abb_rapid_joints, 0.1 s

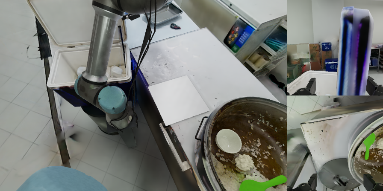R joints 46 -126 109 -96 -71 -41, 378 -370 684, 48 -2 -88, 1 100 -2, 88. L joints 134 -52 68 -25 -53 6, 121 826 521, -99 -9 -13, -9 100 0, 88. Camera 62 2 1009, 12 47 -88, 97 -24 0
T_ROB_R: MoveAbsJ [45.9,-125.8,109.3,-95.6,-71.3,-40.6], vmax, fine, tool0;
T_ROB_R: g_MoveTo 87.6;
T_ROB_L: MoveAbsJ [133.6,-52.0,67.8,-24.9,-52.5,5.9], vmax, fine, tool0;
T_ROB_L: g_MoveTo 87.6;

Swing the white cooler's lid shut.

T_ROB_L: MoveAbsJ [133.3,-54.4,71.0,-26.5,-55.4,-0.6], vmax, fine, tool0;
